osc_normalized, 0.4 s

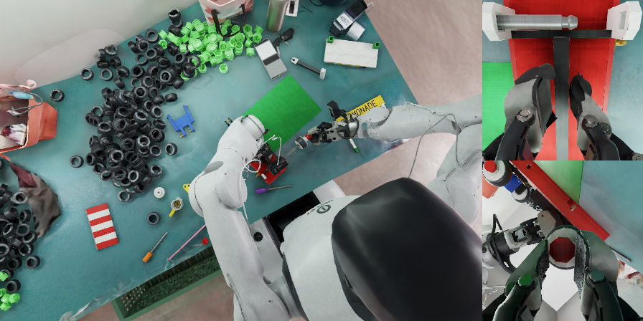R 301 -173 67, 34 83 -45, -70 -10 -71, 23. L 310 31 51, -39 -10 -92, -24 97 0, 13. Camera 296 130 1265, 4 -2 -100, -48 -88 0

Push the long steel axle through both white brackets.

[-0.006, 0.038, 0.005, -0.013, -0.024, 0.000, 1.00, 0.000, 0.000, 0.000, 0.000, 0.000, 0.000, 1.00]
